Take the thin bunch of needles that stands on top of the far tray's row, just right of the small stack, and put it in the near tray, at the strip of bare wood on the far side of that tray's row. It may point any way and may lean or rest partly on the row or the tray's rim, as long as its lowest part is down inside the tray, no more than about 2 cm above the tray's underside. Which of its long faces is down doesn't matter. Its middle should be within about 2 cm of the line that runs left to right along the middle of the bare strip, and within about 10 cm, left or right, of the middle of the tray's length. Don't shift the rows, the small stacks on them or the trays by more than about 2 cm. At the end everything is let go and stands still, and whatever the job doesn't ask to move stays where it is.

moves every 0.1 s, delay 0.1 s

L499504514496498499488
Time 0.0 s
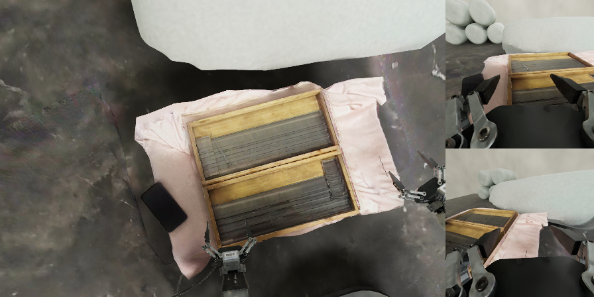C582 R627764277446525581583501555101e684736128 L506768240488529595599496513101e526743080

L498508529491496497488
L500500524495497498492e485519528
L500500524495497498482e481518530
L501509530491496498484
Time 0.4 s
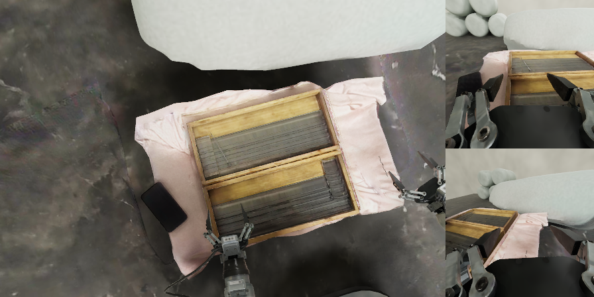C582 R627764277446525581583501555101e684736128 L504772248484540590598495520085e523751092

L501504533492496497489
L501507532491496497482e470517553
L498508534489494497483e419502561
L499506528491497499489
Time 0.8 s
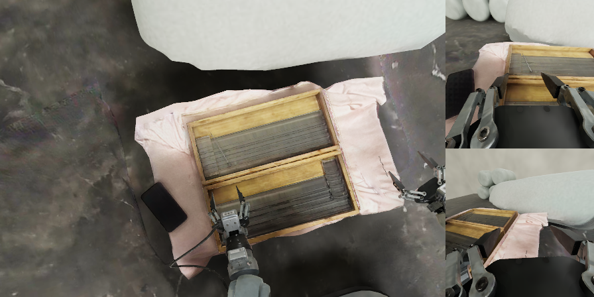C582 R627764277446525581583501555101e684736128 L504775261480554582595492529060e513757112

L499508529490497499481e444491560
L499513532487495497483
L496505524492497500489
L498506522492496499482e483491547
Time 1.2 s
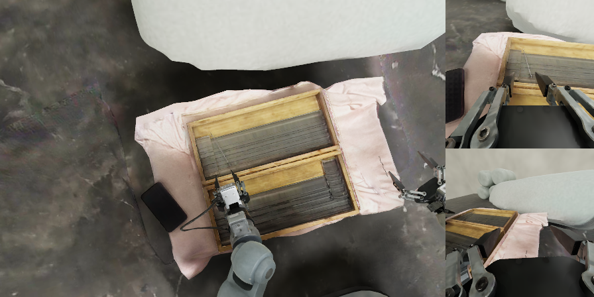C582 R627764277446525581583501555101e684736128 L504778272477565572594494535042e493755136

L499513521488494497484e485488554
L495504520492496500489
L497506516493497499491
L500511513491496497493e499492534
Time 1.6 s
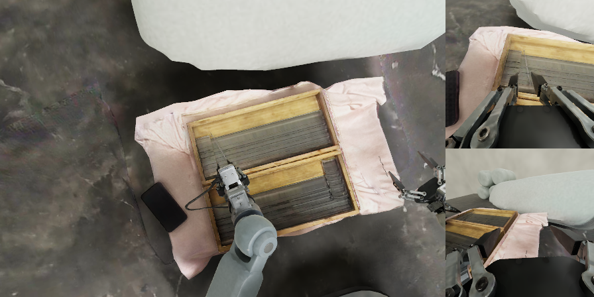C582 R627764277446525581583501555101e684736128 L504782278476576561591496541024e490751152

L498508514492496498500e495489533
L497505511494497500500
L498505508495497499500
L499506506495498498500e491487519
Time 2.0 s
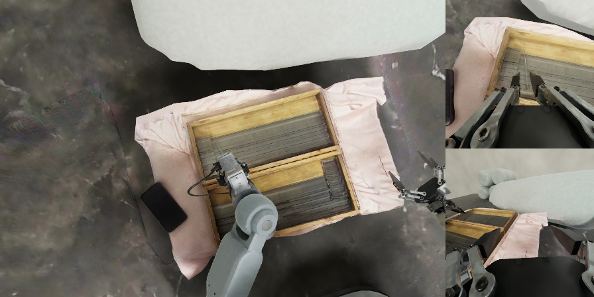C582 R627764277446525581583501555101e684736128 L504785283475582552589498546020e490748163

L497505506495497499500e485483520
L494504506495497501500
L499505506495498499500
L499505504496498499500e491486515
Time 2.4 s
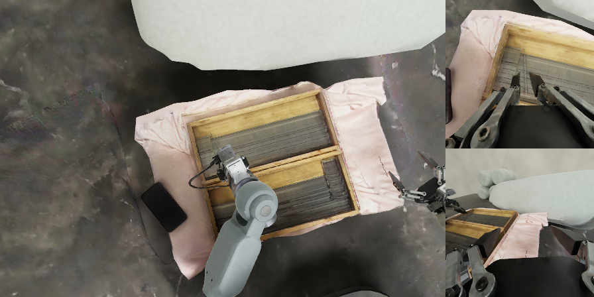C582 R627764277446525581583501555101e684736128 L504787285475586545587499549020e488744170

L498502503e488486510
L496500501
hold
hold
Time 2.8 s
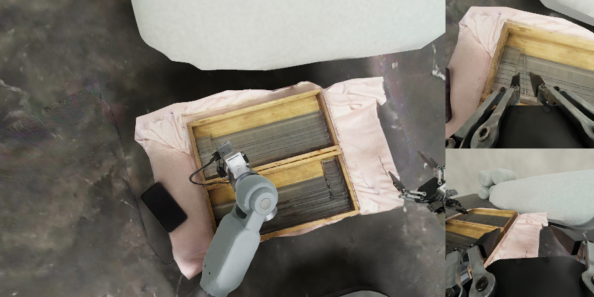C582 R627764277446525581583501555101e684736128 L503787285474586543586500550020e486741173

hold
L499507504499501500500
L498513508500502500500
L497514506500501500494e488488504
L498514501499500500494e484485504
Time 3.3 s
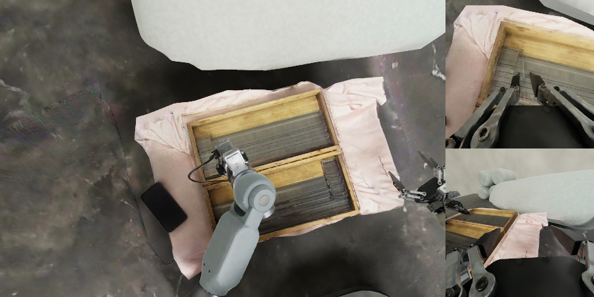C582 R627764277446525581583501555101e684736128 L504792287476587544587499549018e485740173

L496508500500500501495
L500506500
L499503500500500501485e493491503
L500503499499500501486e493491504
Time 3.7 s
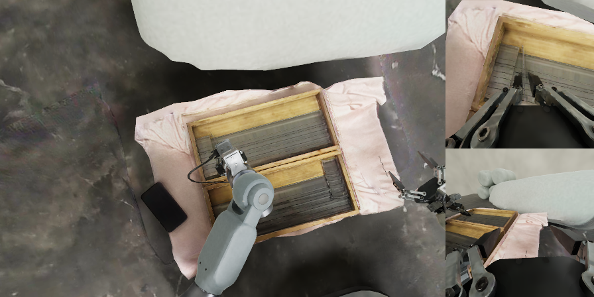C582 R627764277446525581583501555101e684736128 L504793288476586544587499549006e482737174

L498502498499500501494
L499501499
L499501499
L499501499
L499494499
L499487499
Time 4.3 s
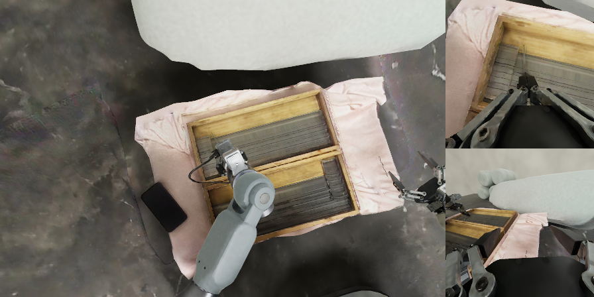C582 R627764277446525581583501555101e684736128 L503794287475587543587500549001e479734175

L500474501e487482507
L500464502e483475510
L498473503
L501490503
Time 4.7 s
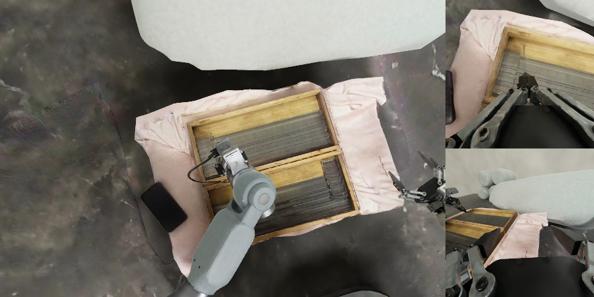C582 R627764277446525581583501555101e684736128 L503783288475587544587500549001e476729177

hold
hold
hold
L504498498500507500500
L507497495500513500500
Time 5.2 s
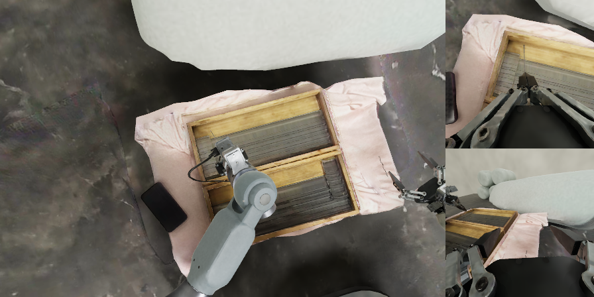C582 R627764277446525581583501555101e684736128 L504783287477587544589500546001e474727177

L509495492500516500500e476478489
L514495490500518500500e474473489
L514494488501519501500
L518495487500520500500
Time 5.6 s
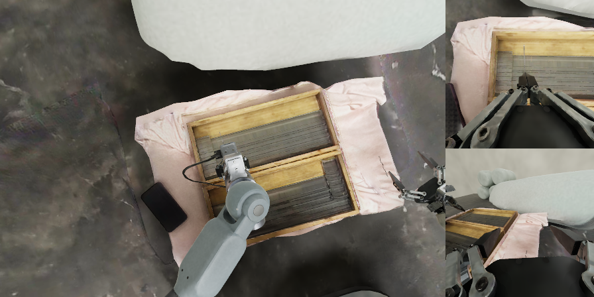C582 R627764277446525581583501555101e684736128 L508782283489587549598500522001e466719172

L519496485500520500500e482478489
L519496486501519500500e479465494
L518497484500519501500
L518497484500519501500
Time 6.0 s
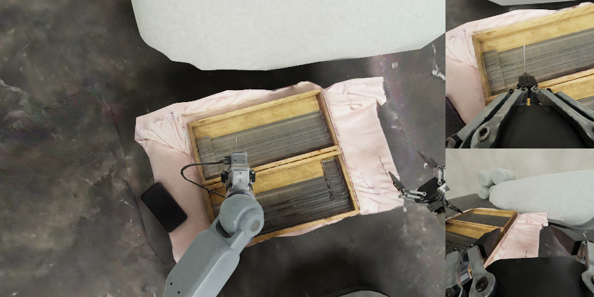C582 R627764277446525581583501555101e684736128 L516781277504587550600499494001e458708169

L518498485500519501500
L517499484500519501500e490462502
L516500485500519501500
L514501486500519501500
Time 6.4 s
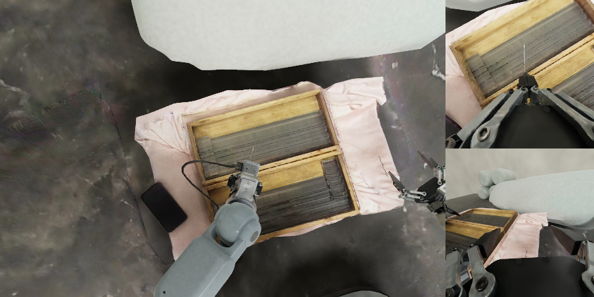C582 R627764277446525581583501555101e684736128 L524780271517587547594500466001e454695169

L514502486500519501500
L513503487500518501500
L512504488500518500500e500479506
L510505490500518500500e501476509
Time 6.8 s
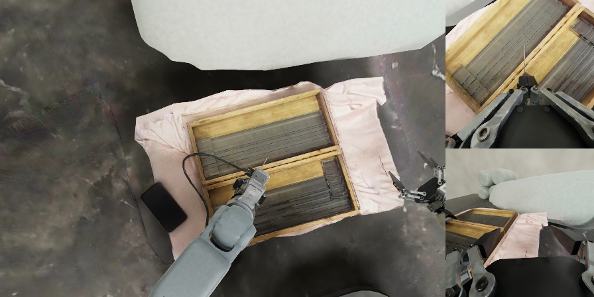C582 R627764277446525581583501555101e684736128 L531781266530586541581499441001e453688170

L505506493500518501500
L506507494500518501500
L504508496500518501500
L504509496500518501500e508483518
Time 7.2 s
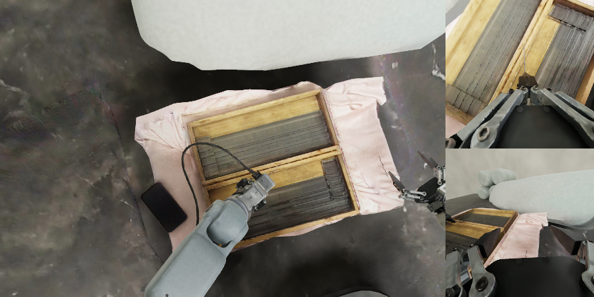C582 R627764277446525581583501555101e684736128 L535784262540586531561500421001e454681174

L501511498500518501500e509484520
L498513498500518501500
L497514500500509501500
L497513501
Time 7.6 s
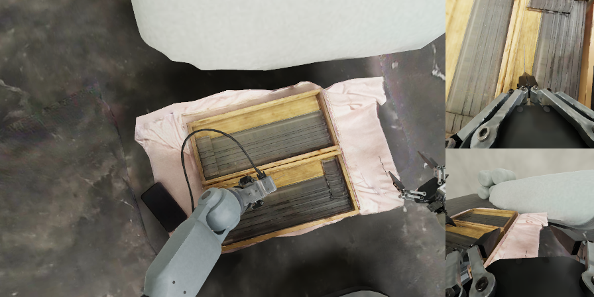C582 R627764277446525581583501555101e684736128 L535789261545587522543500410001e457678180

L500510500
L500508500
L500508500
L499508500
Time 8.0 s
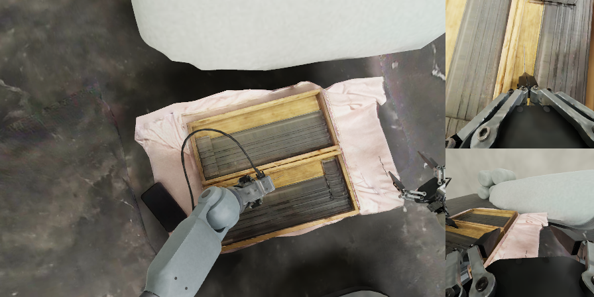C582 R627764277446525581583501555101e684736128 L536792261545587522543500410001e458679181

L499508500
L500508501
L500505500
L500502500
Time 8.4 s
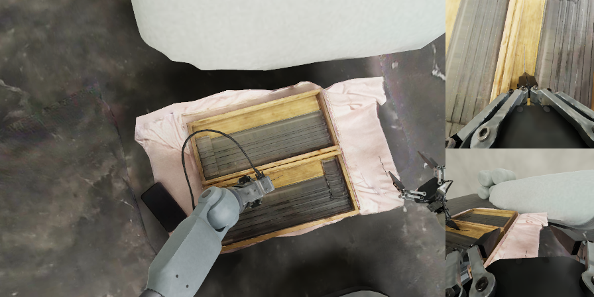C582 R627764277446525581583501555101e684736128 L536795261545587521543500410001e458680182

hold
hold
L499501501500501500516
L500501500500501500516
L500500499500500500512
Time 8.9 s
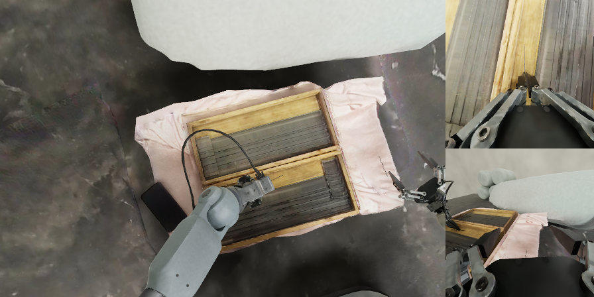C582 R627764277446525581583501555101e684736128 L535794262545586522542501409013e458680182

L500501498
L500501498
L500501498
L500501498
L500493498
L500486498
